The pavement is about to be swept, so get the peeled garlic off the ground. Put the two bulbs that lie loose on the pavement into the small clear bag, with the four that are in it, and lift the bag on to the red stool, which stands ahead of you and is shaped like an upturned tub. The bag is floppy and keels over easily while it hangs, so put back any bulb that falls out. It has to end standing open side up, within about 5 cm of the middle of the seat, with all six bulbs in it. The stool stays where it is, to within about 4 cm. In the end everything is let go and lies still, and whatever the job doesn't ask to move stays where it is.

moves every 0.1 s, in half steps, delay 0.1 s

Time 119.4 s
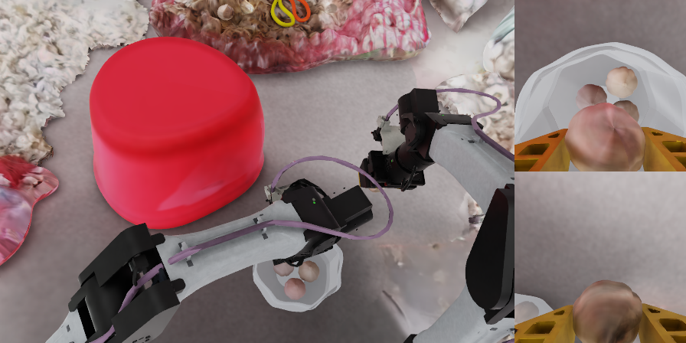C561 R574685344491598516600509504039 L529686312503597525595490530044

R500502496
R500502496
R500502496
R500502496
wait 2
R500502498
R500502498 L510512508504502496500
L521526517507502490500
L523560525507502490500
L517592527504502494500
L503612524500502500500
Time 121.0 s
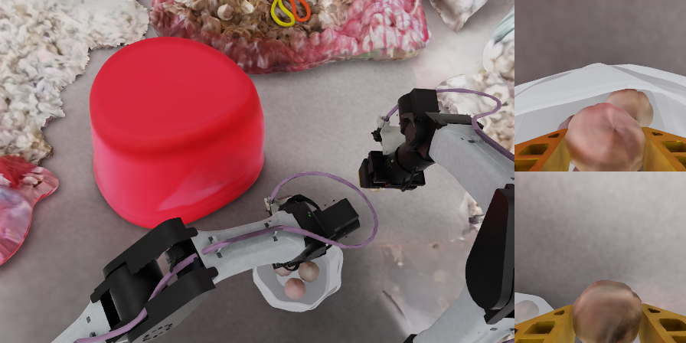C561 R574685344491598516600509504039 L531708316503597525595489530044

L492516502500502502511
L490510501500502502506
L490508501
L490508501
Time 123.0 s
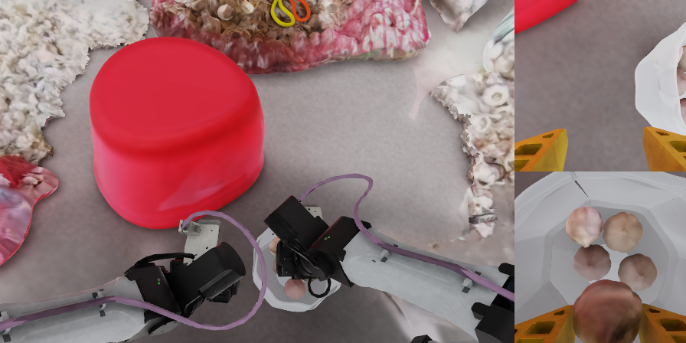C561 R533697305497597523600502505039 L494690301526583549597477489051

R514568499500502494500 L509474514510500491500
R512536499502502496520 L507476512508498492500
R510518501504500498520 L505478510508498492500
R510510503504500498512 L505480510506498492500
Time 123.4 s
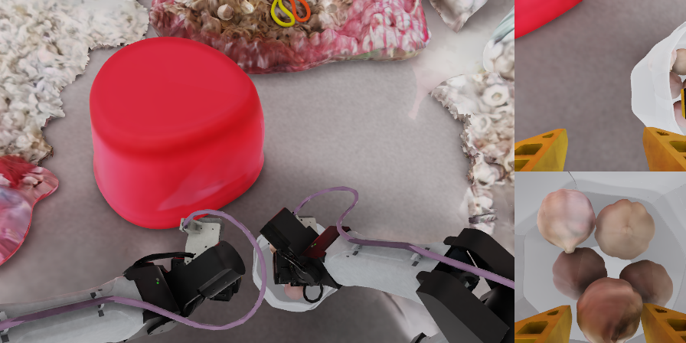C561 R533707305499598522600500504058 L495688302528582550596475487051

R512510499 L504486508506498494500
R516510495 L502494504
R516510495
R514508495
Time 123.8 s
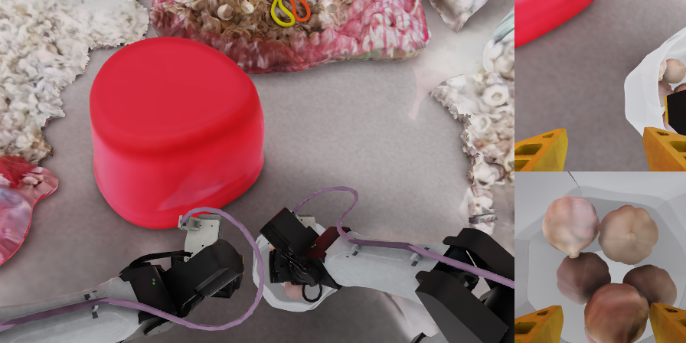C561 R534707305499597523600500504058 L495686303529580553595473487051

R510504499
R504502500
hold
hold
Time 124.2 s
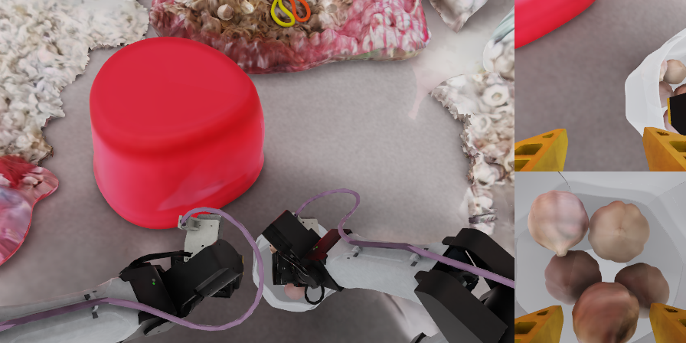C561 R535708305500597523600499504058 L495686304529579553596473487051

hold
R519480479492500492500
R536460460485502485500
R528408467494504492500
R509360486508508502500
R522368505537518526500 L516504501500498500500
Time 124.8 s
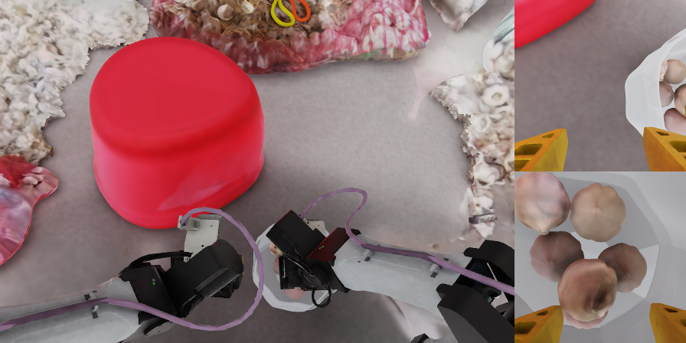C561 R538701302504598520600496504058 L495686304529579553596473487051

R544400508558528541500 L534506504500496498500
R581462484554530539495 L566512505
R589498479546530532495 L596512509
R563504491537524526494 L596506509500498496500
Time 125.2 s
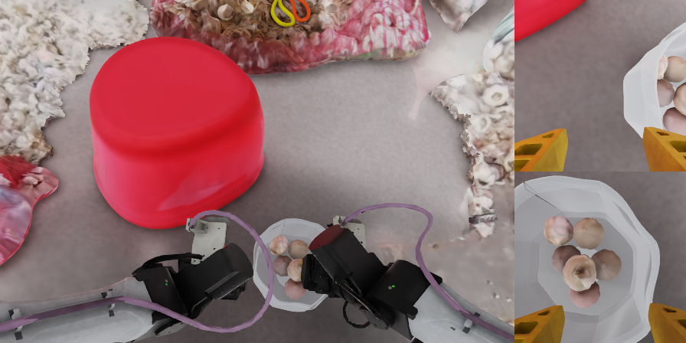C561 R547688299490589545599514494055 L500689303528580553596475488051

R540498498529518521500 L580502508500500496500
R514490507517510515500 L544500506
R502490508509506510500 L522500505
R496492506506504506500 L510502503
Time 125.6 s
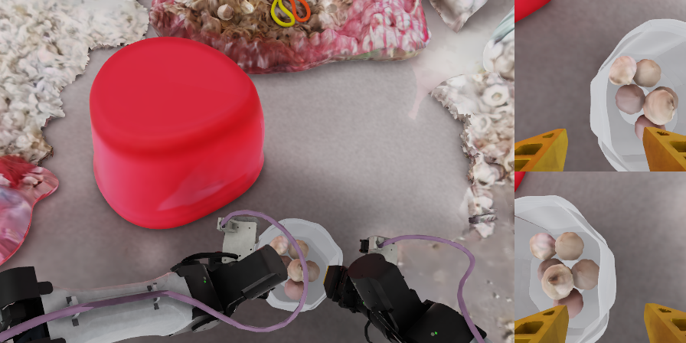C561 R555689298487581558596524489051 L510689304530580553595473486051

R494492506504502506500 L508502502
R494490506504502506500 L510502503
R494490508506502506500 L508502502
R492490508506502506500 L506502500
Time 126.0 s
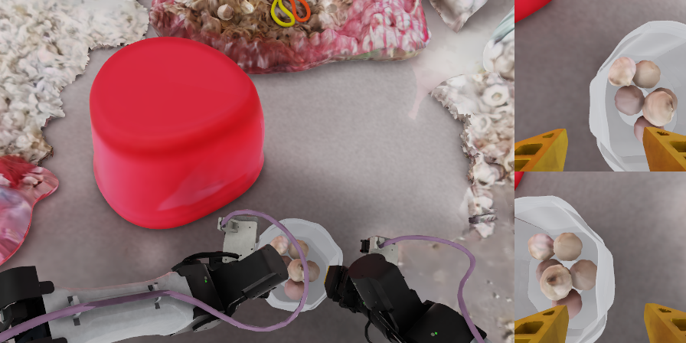C561 R555689298487580558596524488051 L511689304530579553595473487051

R494492506504502506500 L502504498
R496496504
hold
hold
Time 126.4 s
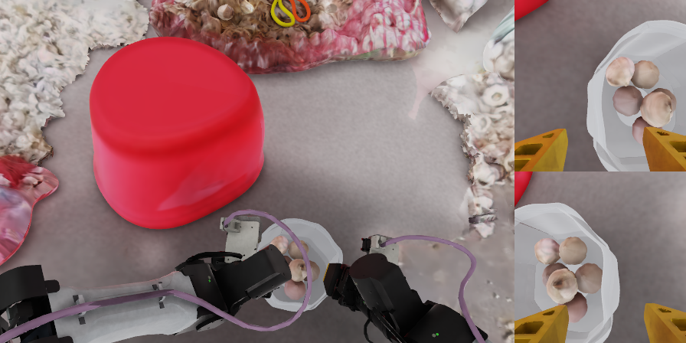C561 R554688298486579560595527487051 L512690304529580553596473487051

hold
hold
R485498521510494507500 L511508511502502494500
R472498543519490513500 L521518521505502490500
R473520553519490513495 L522542531505504490495
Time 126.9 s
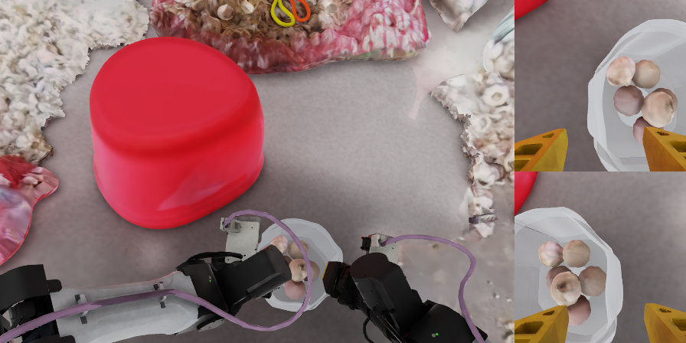C561 R553688300484577562595529488051 L512690304529580553595473487051

R479540557518490509495 L518560537504504492495
R490548548514490505493 L502566536502504494493
R496542540512492505493 L492564530500504498493
R505538522506494502493 L483556517498504500493
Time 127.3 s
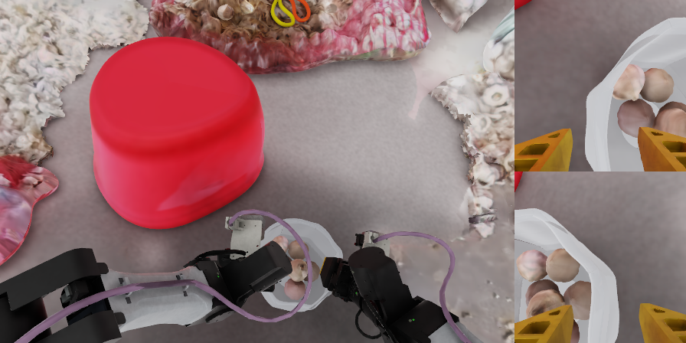C561 R555699304485578561595528487043 L513700309529579554595472488042

R514542507496498498493 L481550513498504502493
R508528502496496498493 L484534505498504502493
R500512502500494500493 L488522501498504500493
R492496508506494502493 L494510498498504500493
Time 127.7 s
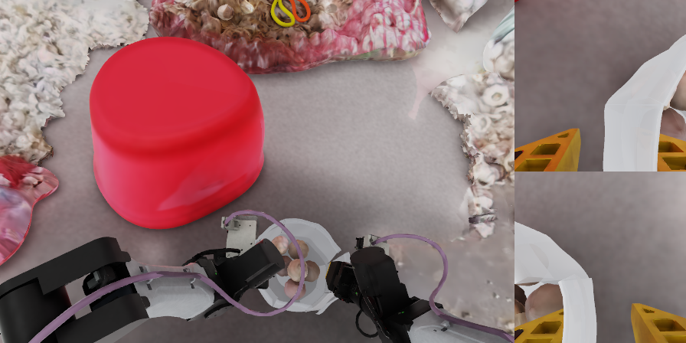C561 R558707305488581558596525485032 L511706312528579554596474489032

R492496506504494502493 L492510498498504500493
R496500500500496502493 L492510496498504500493
R496502496498496500493 L492510496498504500493
R498504496498496500493 L492510498498504500493
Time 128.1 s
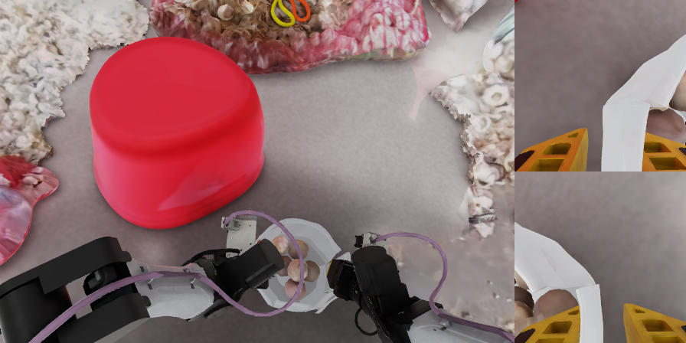C561 R557706306486579560595527486022 L511706312529579554596473488021

R500504496498498500493 L494506500498504500493
R500504496498498500493 L498502500498502500493
R502504496498500500494 L500502498498502500494
R502502498500500500495 L500500498500500500495
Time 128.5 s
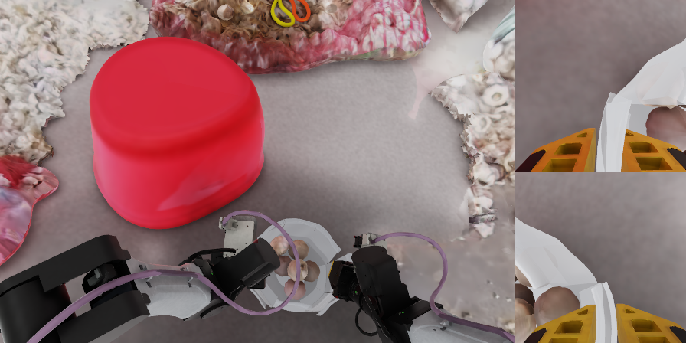C561 R557706306485579559595527488011 L511707312529580553596473487011

R502502498500500500495 L500500498500500500495
R500500500500500500495 L500500500500500500495
hold
hold
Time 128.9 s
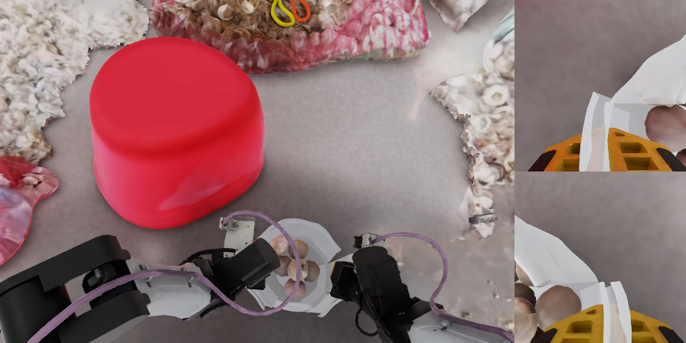C561 R557706306484579559595528488003 L511708311530580552595473487003

hold
hold
R502502498498500498506 L500500500500498500506
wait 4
R518502467483500489500 L486488493496500508500
R533504436465500482500 L473476487493500516500
R531464438467500482500 L471436484491500518500
R525430451473500487500 L461400488493496520500
R515392481488502491500 L462370508501492514500
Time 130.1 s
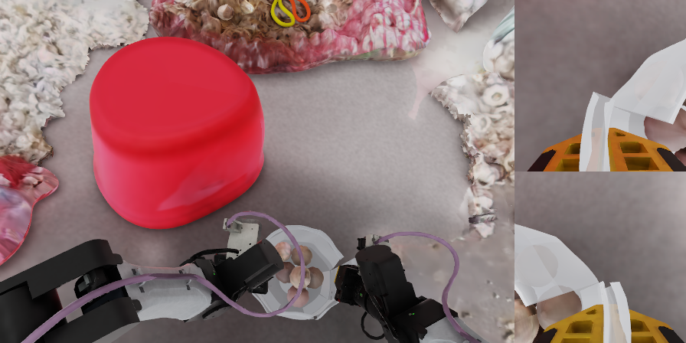C561 R558699302485583553596525487003 L512702308531583547595473484003

R508376500498502494500 L465360514505490510500
R501390514508504498500 L479376521508492504500
R494400530516504503500 L491392528512492499500
R497432526516504503500 L491424526510492497500
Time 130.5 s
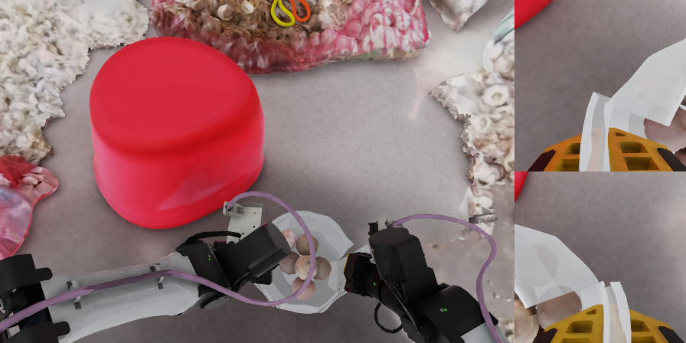C561 R557682303486583554596525487003 L512685309530583548595474485003

R499454522514504503500 L491444522510492497500
R497464520514504503500 L491452522510494497500
R497466520514504505500 L491454522510494497500
R497466520514504505500 L491454522510494497500
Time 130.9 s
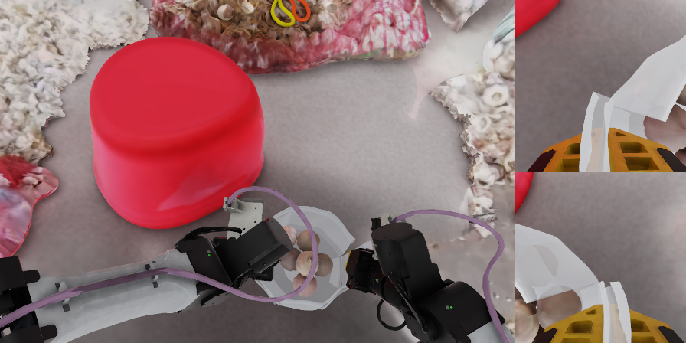C561 R557681303486583554596525487003 L512683309530583548595474485003

R499466520514504505500 L491454522510494497500
R497468520512504503500 L493458520510494497500
R497476516510504503500 L495468518508494498500
R499488510506502500500 L499482512506496498500
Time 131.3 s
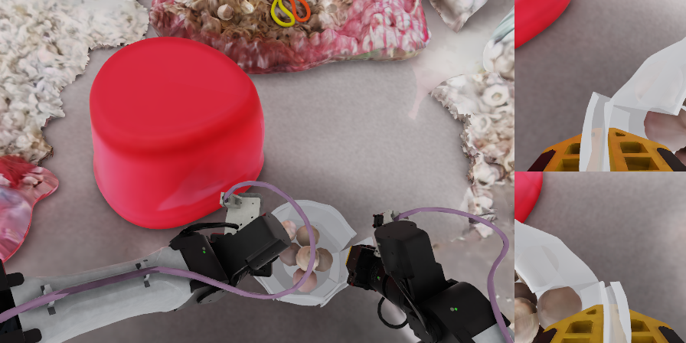C561 R557677304485581557596527488003 L511679310530581550595473487003

R502498506 L500494506
hold
hold
hold
